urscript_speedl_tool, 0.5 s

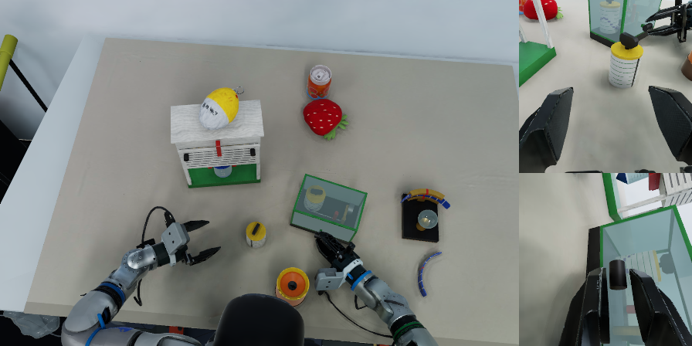R 150 1017 322, -61 19 77, 12 -94 32, 22. L -106 986 319, 87 25 43, 44 -1 -90, 63. Camera 1058, 1 90 44, 100 -1 0

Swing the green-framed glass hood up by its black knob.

speedl(in_tool([0.002, 0.039, 0.000, 0.08, -0.10, 0.11]), a=5) # right
rq_move(186) # right
speedl(in_tool([0.000, 0.000, 0.000, 0.00, 0.00, 0.00]), a=5) # left
rq_move(63) # left
